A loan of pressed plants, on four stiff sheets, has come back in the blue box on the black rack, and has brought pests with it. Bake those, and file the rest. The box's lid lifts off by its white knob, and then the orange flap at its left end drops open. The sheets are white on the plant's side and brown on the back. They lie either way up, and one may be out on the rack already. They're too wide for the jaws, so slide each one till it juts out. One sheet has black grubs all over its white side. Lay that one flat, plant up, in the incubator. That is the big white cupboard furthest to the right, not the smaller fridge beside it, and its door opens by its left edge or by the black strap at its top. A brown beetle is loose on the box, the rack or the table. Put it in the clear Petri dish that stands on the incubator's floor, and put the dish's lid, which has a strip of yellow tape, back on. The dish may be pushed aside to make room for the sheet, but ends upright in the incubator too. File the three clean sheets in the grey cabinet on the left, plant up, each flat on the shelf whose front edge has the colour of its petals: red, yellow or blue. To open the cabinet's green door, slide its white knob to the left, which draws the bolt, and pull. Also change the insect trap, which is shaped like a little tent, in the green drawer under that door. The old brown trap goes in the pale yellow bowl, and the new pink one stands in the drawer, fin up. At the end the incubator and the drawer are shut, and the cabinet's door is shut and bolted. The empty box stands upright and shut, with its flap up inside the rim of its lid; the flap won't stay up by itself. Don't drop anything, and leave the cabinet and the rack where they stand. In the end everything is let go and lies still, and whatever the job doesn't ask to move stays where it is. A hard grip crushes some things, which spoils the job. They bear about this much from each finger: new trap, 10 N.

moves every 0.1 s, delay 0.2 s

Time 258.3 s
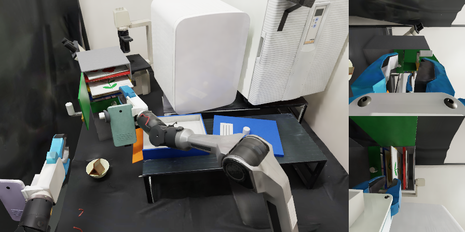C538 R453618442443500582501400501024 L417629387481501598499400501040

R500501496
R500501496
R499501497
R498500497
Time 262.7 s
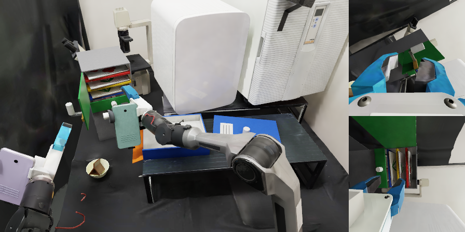C538 R461618436440509580503401514051 L418619390480506598552416516040

R542500480485501504500 L498500504482505523500
R548503476483503504500 L500497506479508526500
R559505472479505506500 L499493507477510530500
R564502471479509507500 L499491507477513532500
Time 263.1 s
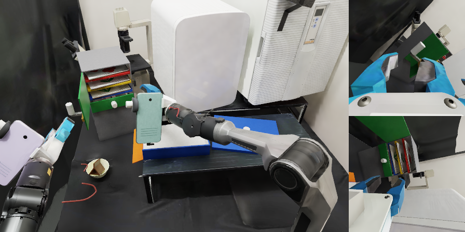C538 R478616429441520578509405531051 L417617392480519596574439527040

R565502471479512508500 L499493507476515531500
R568504472480515507500 L499496508477518530500
R571506473481518506500 L500495508480521529500
R570509476481520510500 L501502515485522523500
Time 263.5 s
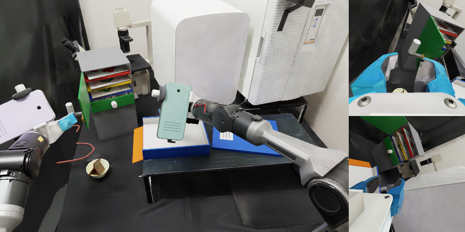C538 R499615420448533579523416550051 L416613395486537592594475524040

R569513478481521513500 L502507523490521517500
R569517482481522518500 L502511529494517510500
R567521483481522522500 L502512533497514505500
R565523484481523526500 L502508530499509502500
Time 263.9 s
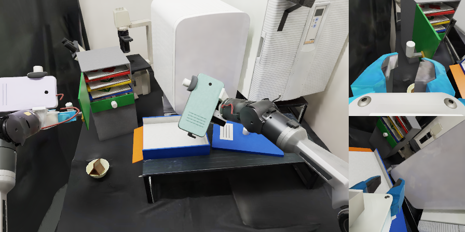C538 R523616413463543582546431557051 L416613402498547588600498503040

R563524485481522527500 L501504527500505501500
R562524486481522528500 L500500517
R560524486481521528500 L499498509
R558523485481521529500 L499497505
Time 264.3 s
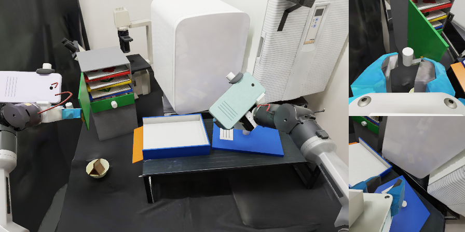C538 R548623409473551582578462549051 L417616410505549587600498496040

R557524485482521529500 L499496504
R534518490487513521500 L499496504
R512508495494505511500 L499497503
R498502498498500505500 L499498503
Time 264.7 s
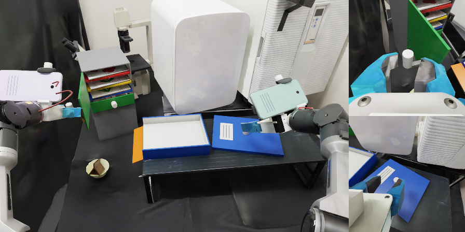C538 R569630404478558578595495530051 L417616410505549587600498496040

R495500499499500503500 L499499502
R496500500
R496500500
R496501500
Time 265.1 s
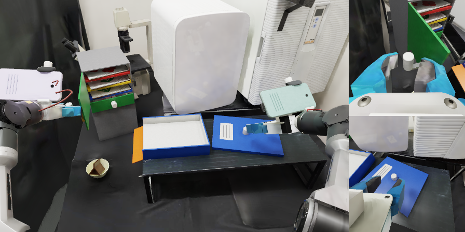C538 R569630403477559578595498530051 L417615411505547588600499495040

R497501500
R498501500
hold
hold
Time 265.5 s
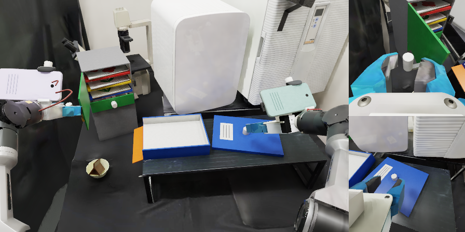C538 R568630403476559577595499530051 L417615411505547588600499495040

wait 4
L500499500500500500495
L500500500500500500495
L500500500500500500492
L500499500500500500492
